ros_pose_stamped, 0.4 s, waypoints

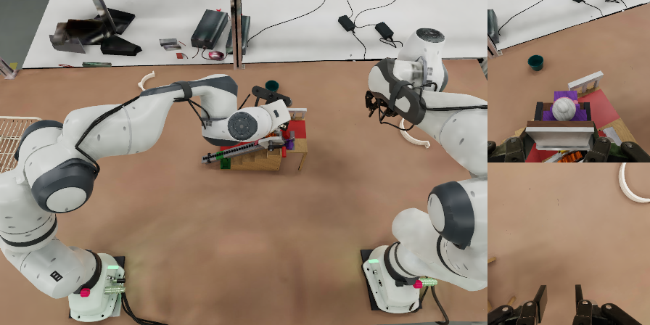R 472 -482 286, 0 0 -100, -40 -92 0, 36. L 458 -116 305, 57 -32 -75, -46 -89 3, 63. Camera -157 -10 1206, 44 0 -90, -2 -100 -1
right_pose: {position: {x: 0.4719, y: -0.4822, z: 0.2858}, orientation: {x: -0.979, y: 0.204, z: -0.001, w: 0.000}}
right_gripper: {position: 0.0361}
left_pose: {position: {x: 0.4577, y: -0.1158, z: 0.3046}, orientation: {x: 0.911, y: -0.217, z: 0.337, w: 0.095}}
left_gripper: {position: 0.0626}

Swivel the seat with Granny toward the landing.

right_pose: {position: {x: 0.4720, y: -0.4822, z: 0.2858}, orientation: {x: -0.979, y: 0.204, z: -0.001, w: 0.001}}
right_gripper: {position: 0.0357}
left_pose: {position: {x: 0.4620, y: -0.1067, z: 0.3053}, orientation: {x: 0.857, y: -0.378, z: 0.311, w: 0.163}}
left_gripper: {position: 0.0226}
